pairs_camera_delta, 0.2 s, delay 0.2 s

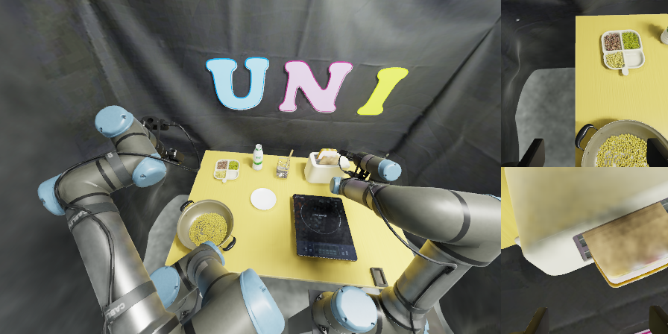R 517 -64 1051, -8 -25 97, -92 -35 -17, 86. L -310 -24 746, 3 25 97, 99 9 -5, 88. Camera 962, 2 -67 -74

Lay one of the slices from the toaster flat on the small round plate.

R: position x=-23 y=-6 z=+3 rotation rx=+9.5 ry=+4.3 rz=-6.4 grip=-1
